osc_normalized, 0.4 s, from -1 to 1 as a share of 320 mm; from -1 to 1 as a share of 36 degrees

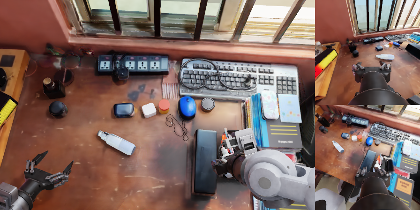R 307 -168 156, 29 12 -95, 37 -93 0, 38. L 298 322 113, 78 -24 -58, -28 -96 2, 90. Camera 124 6 989, 39 2 -92, 6 -100 0

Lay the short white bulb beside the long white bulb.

[0.001, -0.095, -0.030, -0.012, 0.002, -0.080, 0.16, 0.000, 0.000, 0.000, 0.000, 0.000, 0.000, -1.00]
